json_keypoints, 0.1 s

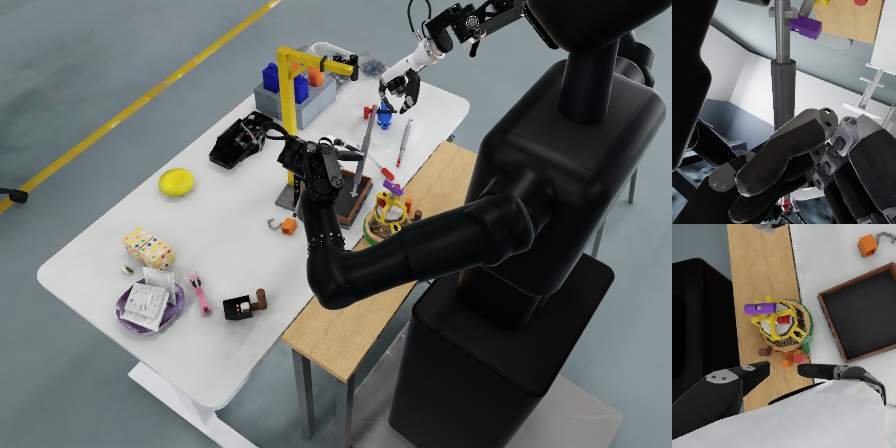R 390 -88 296, -22 51 -83, 96 -5 -28, 21, tips -15 122 191, -16 172 200, -26 128 150, -48 134 143, -69 139 137. L 372 58 281, -43 -88 -19, 85 -33 -41, 14, tips 57 138 190, 60 175 200, 60 135 146, 80 139 136, 101 145 128. Camera -145 775 1143, 40 -48 -78, -77 -64 0
{"right": {"points": [415.4, -149.0, 396.2, 369.7, -87.1, 301.9, 409.4, -89.1, 290.4], "thumb": [-14.7, 122.5, 191.2], "index": [-16.2, 171.6, 200.1], "middle": [-26.3, 127.5, 149.7], "ring": [-47.7, 133.9, 143.5], "little": [-68.8, 139.3, 137.3]}, "left": {"points": [424.4, 163.7, 303.7, 386.7, 52.3, 274.4, 357.7, 63.7, 288.2], "thumb": [57.1, 137.6, 190.1], "index": [60.1, 174.9, 199.8], "middle": [59.8, 135.4, 146.1], "ring": [79.7, 139.3, 136.2], "little": [100.6, 144.6, 128.3]}}

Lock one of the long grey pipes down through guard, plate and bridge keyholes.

{"right": {"points": [411.8, -136.8, 406.4, 367.6, -68.8, 315.0, 411.6, -73.3, 302.0], "thumb": [-14.7, 123.0, 191.1], "index": [-16.2, 171.4, 200.0]}, "left": {"points": [424.4, 164.0, 303.7, 380.8, 55.0, 277.1, 363.8, 61.6, 285.2], "thumb": [57.2, 137.4, 190.2], "index": [60.1, 175.0, 199.8]}}
